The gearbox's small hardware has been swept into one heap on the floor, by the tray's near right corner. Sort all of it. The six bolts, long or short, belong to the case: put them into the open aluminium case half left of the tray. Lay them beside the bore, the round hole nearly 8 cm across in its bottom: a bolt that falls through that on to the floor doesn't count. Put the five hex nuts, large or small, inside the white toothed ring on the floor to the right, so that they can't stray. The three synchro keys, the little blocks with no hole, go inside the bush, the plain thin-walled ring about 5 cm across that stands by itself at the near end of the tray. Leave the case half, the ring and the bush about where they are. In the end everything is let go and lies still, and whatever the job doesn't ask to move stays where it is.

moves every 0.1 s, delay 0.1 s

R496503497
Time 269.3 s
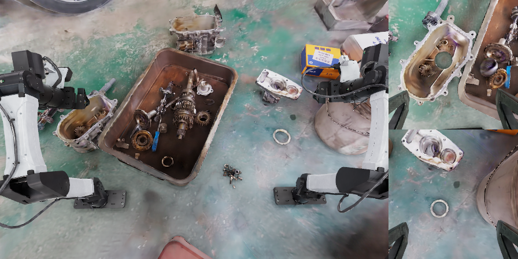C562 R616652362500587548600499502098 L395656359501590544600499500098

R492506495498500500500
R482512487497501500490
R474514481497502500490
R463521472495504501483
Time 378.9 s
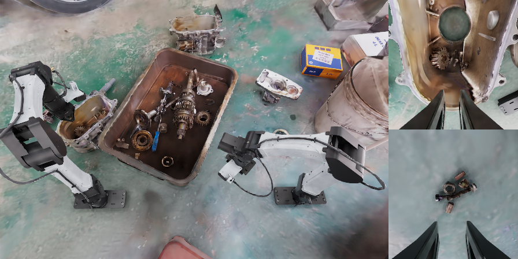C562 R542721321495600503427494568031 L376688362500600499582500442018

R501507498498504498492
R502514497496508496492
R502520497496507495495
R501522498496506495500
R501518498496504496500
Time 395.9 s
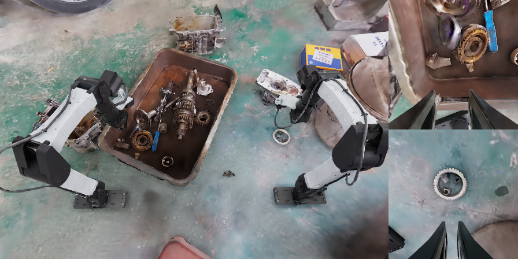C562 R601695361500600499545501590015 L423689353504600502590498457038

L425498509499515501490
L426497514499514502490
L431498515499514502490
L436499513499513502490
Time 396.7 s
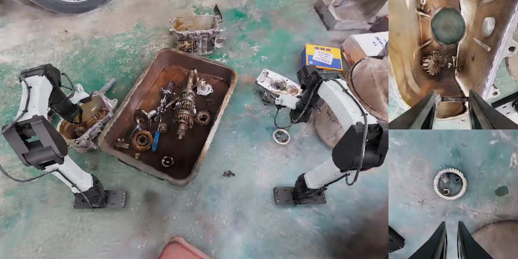C562 R601695361500600499545501590015 L379693361501600494584496445038

L498548482481503496490
L502551477479501495490
L503545480483500496490
L503537483487499497490
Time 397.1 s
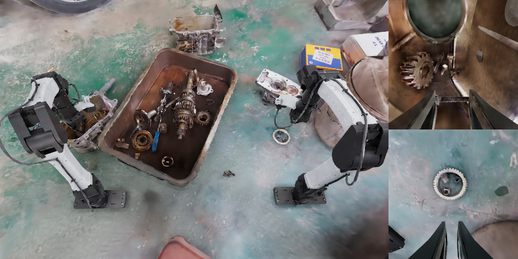C562 R601695361500600499545501590015 L377709358505596473581481444038

L503525487493499498490
L503518490496499498490
L503510491498499498490
L504506491498498498490
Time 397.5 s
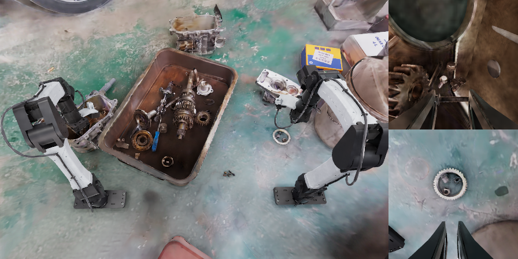C562 R601695361500600499545501590015 L377717356505594467580476445038

L504503491497499498490
L504503491498498498490
L503503492
L503503492
L503501493
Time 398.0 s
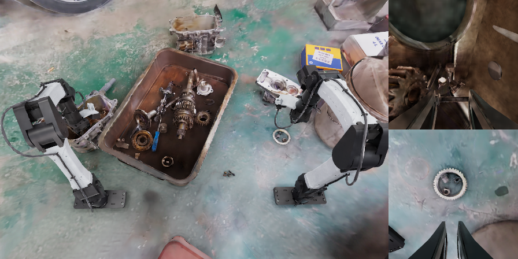C562 R601695361500600499545501590015 L378718355506594466580475446038

L501500496
L501499498
L500498500
L501498501
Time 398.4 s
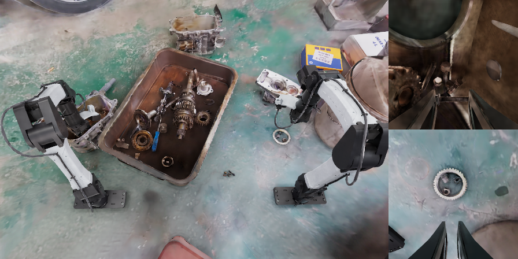C562 R601695361500600499545501590015 L378719354507593464580474447038

L501498501
L501498501
L501498501
L501497501
L500497501
L500497501
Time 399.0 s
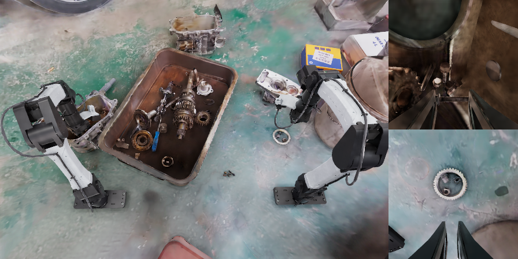C562 R601695361500600499545501590015 L378719354507593464580473447038

L500498501
hold
hold
hold
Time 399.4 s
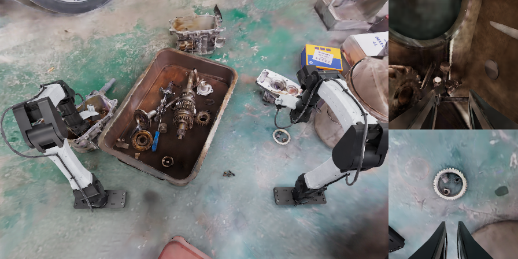C562 R601695361500600499545501590015 L378718354507593465581474447038

hold
R496501497501501500513 L500500500500501500514
R491502495501503500513 L500500500500501500507
R480506486500507501507 L500495500500501500505
R469509479500511501500 L500491500
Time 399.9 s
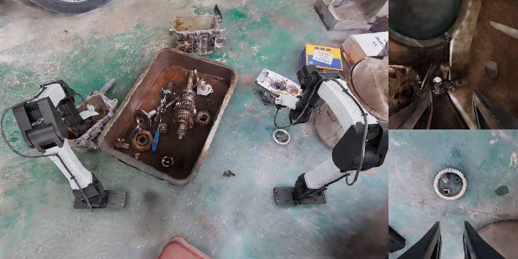C562 R601695361500600499546501589027 L378718354507594465581474447045

R454513468500517502500 L499479504504501501500
R445515463501523503500 L498468507507500502500
R439517458501529504500 L496455516515501503500
R437519455500533505500 L495447521521501504500
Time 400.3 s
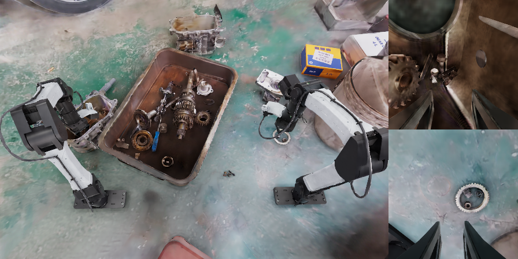C562 R585699353499600500555500584027 L378712354506595469581477446044

R436520454499536505500 L496448519520501504500
R437520453498538505500 L497451516518501503500
R439521453497539504500 L498462513513501501500
R440521453497540504500 L498469511510502501500
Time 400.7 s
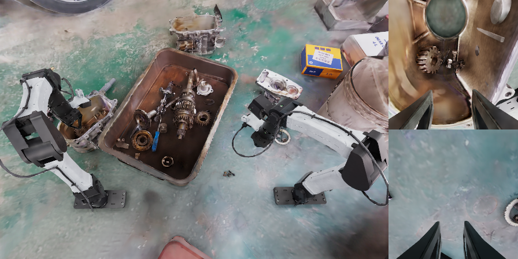C562 R562704339494600503574503568027 L377696360500600491583494444044

R445523456496538503500 L499478509507502500500
R451525458495537501500 L499483507506502500500
R461524465495533500500 L499489504503502500500
R464520471497530500500 L499492503502502500500
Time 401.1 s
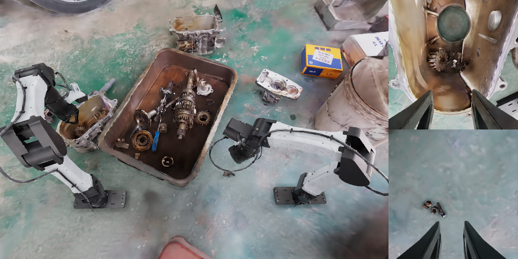C562 R542710325490599502590508544027 L376690361500600498583499444044

R473519482498523499500 L499493503
R479520490500517498500 L499494503
R488517497501511497500 L499494503
R493513499501507497500 L499494503
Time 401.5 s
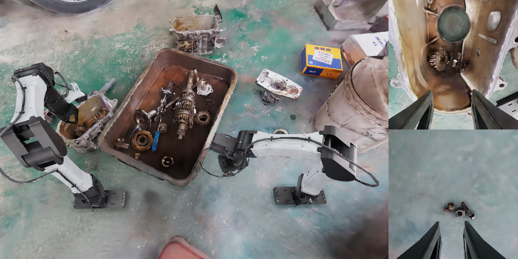C562 R534718318493600500597507524027 L376689361500600498583499444044

R495505501502504499500 L499496503
R495501502503502500500 L500498502
R495499502503501501500
R496500501503500501500
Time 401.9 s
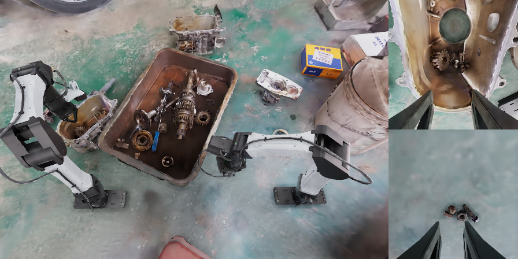C562 R533720318495600499598505520027 L376688362499600500582500443044

R497500501503500500500
R497500501503500500500
R498500501
R498500501
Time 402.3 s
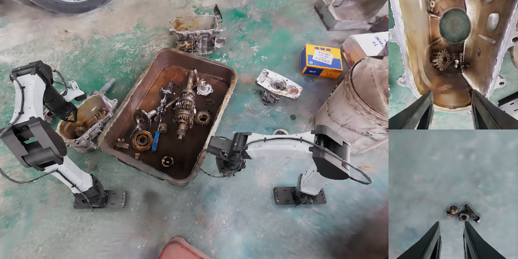C562 R533720318495600500598505520027 L376688362499600500582500442044

hold
hold
hold
hold
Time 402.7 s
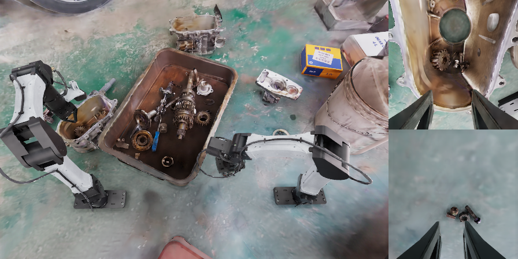C562 R532720318495600502598505520027 L376688362499600500582501442044

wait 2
R501507501500500498492
R502514503500500496493
R502520502500500495500
R502521501499500495500
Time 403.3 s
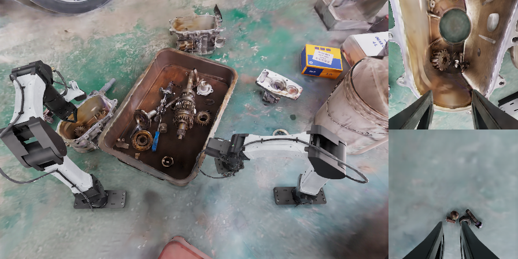C562 R532723319497600502598502520020 L376688362499600500582501442044

R503517500499500495500
R504514500499500496500
R502508500
R501503500
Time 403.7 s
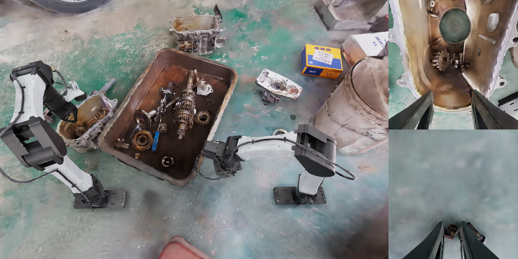C562 R532729319502600501598498520020 L376688362500600500582500442044

R502501500
R502501499
R502501499
R502501499
R502501499
R502501500
R502501499
R502501500
R502501500
R502501500
R502501500
R502501500500500499480
R502501499500500499480
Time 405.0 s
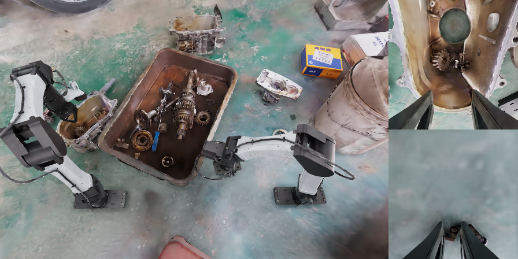C562 R532729319502600501598498520015 L376688362500600500582500442044

R502501500500500499491
R502501499500500500491
R501501499500500500491
R502501499
R502501499
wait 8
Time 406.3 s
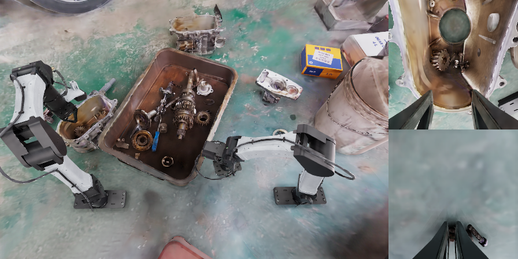C562 R532729319502600501598498520010 L376688362500600500582500442044

hold
R499491500500500502491
R497481501502500505491
R494468503503500510491
R489456504505500514491
R493458507505502513491
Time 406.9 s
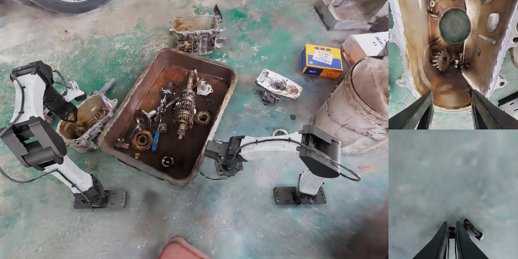C562 R533725319498600503598502520010 L376688362500600500582500442044

R500467509503504510491
R518482516501510504491
R531490523500515502491
R547491533499522501491
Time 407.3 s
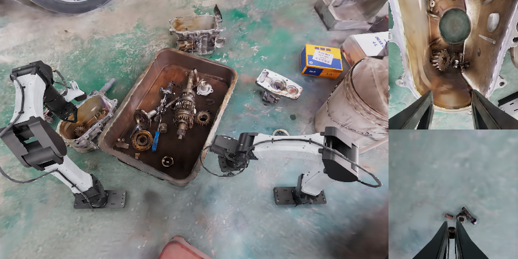C562 R535718321491599506598508515010 L376688362500600500582500442044

R556489537500526502491
R562488541500529503491
R564488542501530503491
R566489543501530502491
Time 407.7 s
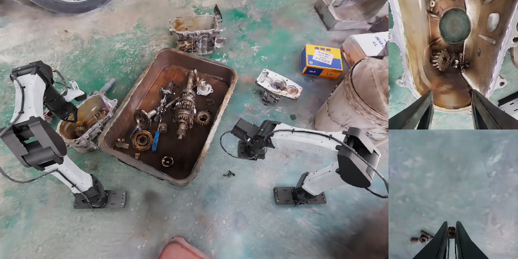C562 R556718333495600507599506484010 L376688362500600500582500442044

R566490542501528502491
R566490541502526502491
R565490540502524502491
R558490536503521502491
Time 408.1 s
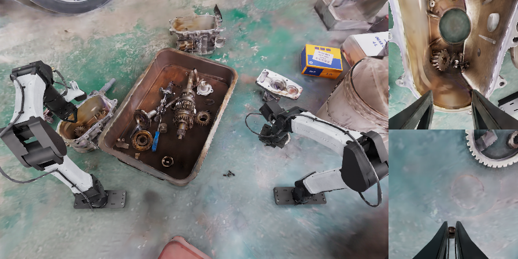C562 R581717347498600508585505448010 L376688362500600500582500442044

R551490535503518502491
R540491533503514502491
R533492534503512502491
R520500529501507502491
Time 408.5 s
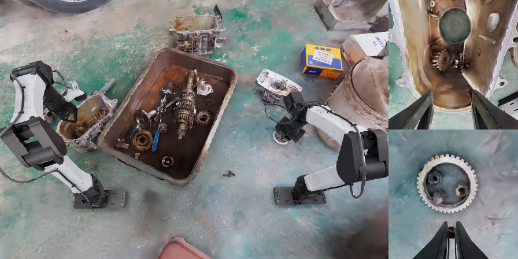C562 R598718354501600505570503429010 L376688362500600500582500442044

R511509525499503502491
R504508520
R502503519501500502492
R501496518503500502492
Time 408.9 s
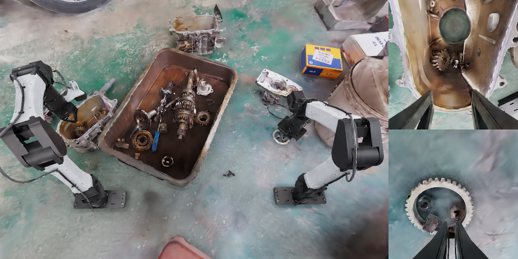C562 R602724356502600499566498425010 L376688362500600500582500442044

R501493518504500502492
R501490519505500502492
R501490519506500502492
R501490520506500502492
R501490519505500502492
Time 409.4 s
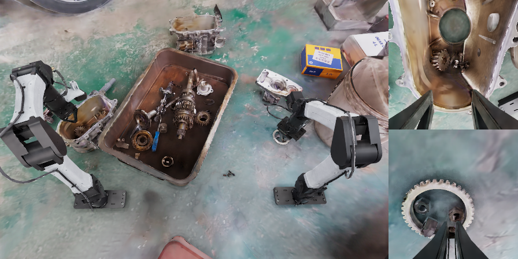C562 R602725356502600498566497425010 L376688362500600500582500442044

R501492515504500502492
R500495508502499502492
R499498503
R499499501
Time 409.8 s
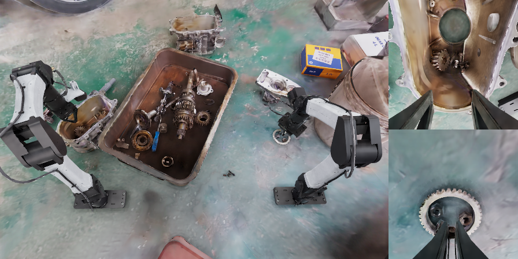C562 R603722360501600502566501425010 L376688362500600500582500442044

hold
hold
hold
R500505500498500500492
R500511500497500500492
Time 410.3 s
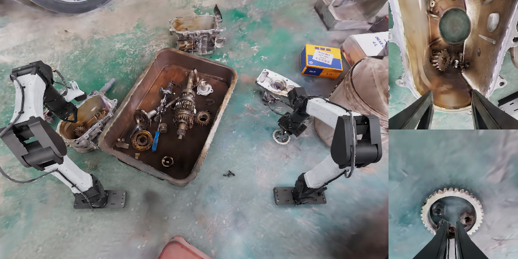C562 R602722361500600502567502426010 L376688362500600500582500442044

R500513500497501500492
R500511500498501500492
R500506499498501500514
R500503498499500500508
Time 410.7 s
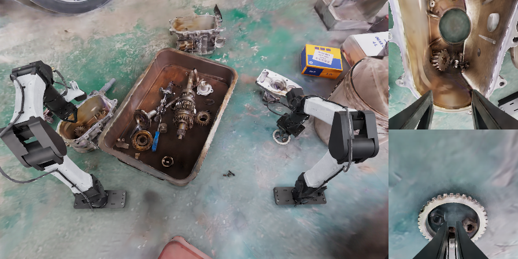C562 R602726361500600499567499426011 L376688362500600500582500442044

R500493501503500500505
R500484504507501500500
R500472506511500500500
R500462507515500500500
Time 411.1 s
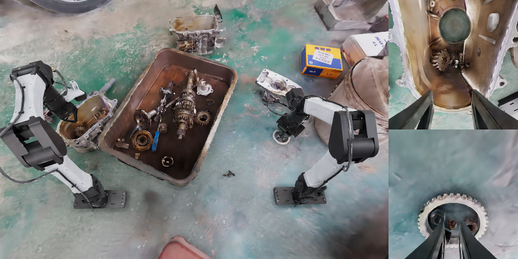C562 R602725361500600501567501426018 L376688362500600500582500442044

R495466501513495500506
R489474494509490500506
R478489482503478500500
R468499473499469499500
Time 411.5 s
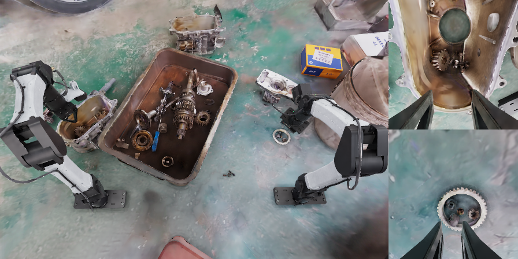C562 R601714364499599515570511430023 L376688362500600500582500442044

R462505465498461499500
R460506462498458499500
R460504462499457499500
R460503462500456499500
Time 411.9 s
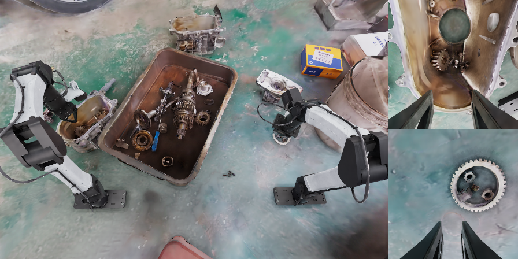C562 R589714356494599514591511461023 L376688362500600500582500442044

R461504461501456499500
R462505461501456499500
R463505461502456499500
R464505462503457500500
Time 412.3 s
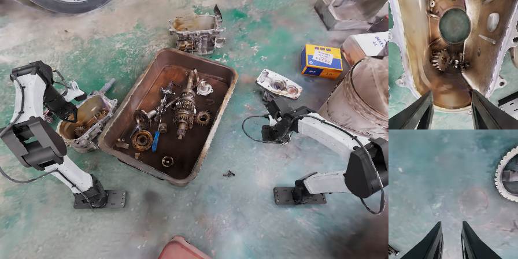C562 R575713347488599512599511507023 L376688362500600500582500442044

R464505463504457500500
R464504464504457501500
R465505464505457500500
R466505464506457501500
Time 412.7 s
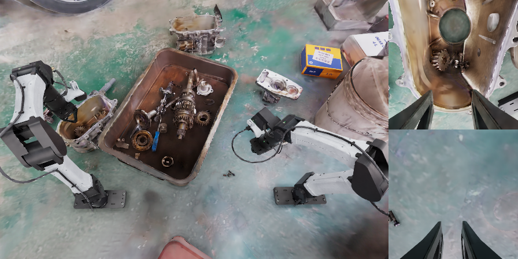C562 R562713337482598510586510551023 L376688362500600500582500442044

R467506464506458500500
R468506463506458500500
R468507464507458500500
R468507465508458500500
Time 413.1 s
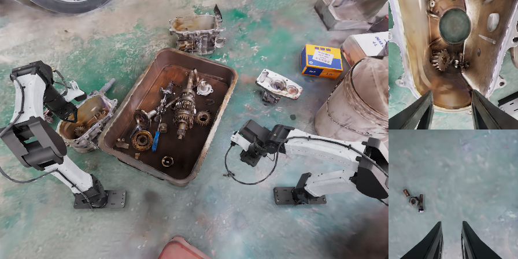C562 R548713327475597509554506584023 L376688362500600500582500442044

R469508468508460500500
R470507472509463500500
R476511480507472499500
R479514487505479498500
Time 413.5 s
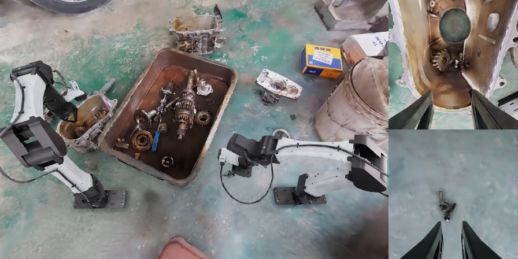C562 R538716317472596505517500599023 L376688362500600500582500442044

R487514493502488498500
R492511496501493498500
R495504497501496499500
R496500497501497500500
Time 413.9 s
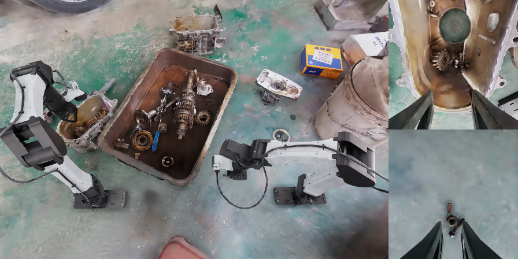C562 R534721315474597503504499600023 L376688362500600500582500442044

R496499497502498501500
R497499497
R498499497
R498499497
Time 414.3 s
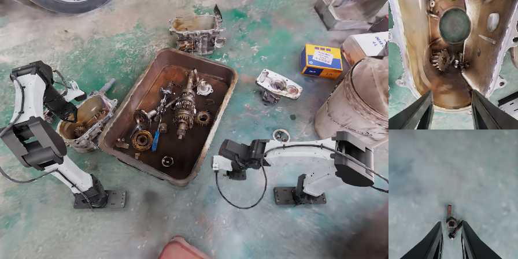C562 R534721315474597503503498600023 L376688362500600500582500442044

R499499498
hold
hold
hold
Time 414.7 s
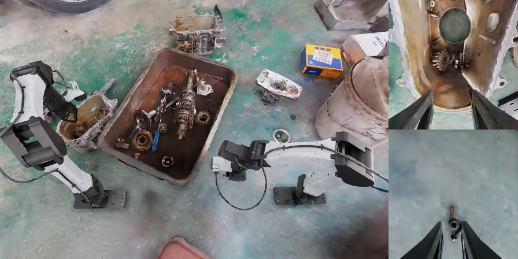C562 R533721315474596503502498600023 L376688362500600500582500442044

hold
R499506499499498499494
R497513498498496498494
R497520497497496497500
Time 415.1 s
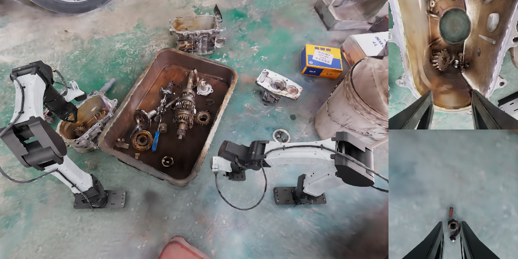C562 R533721315473596503502497600019 L376688362500600500582500442044

R498525497497497495500
R499521497497497496500
R500518496496498496500
R501512496497498498500
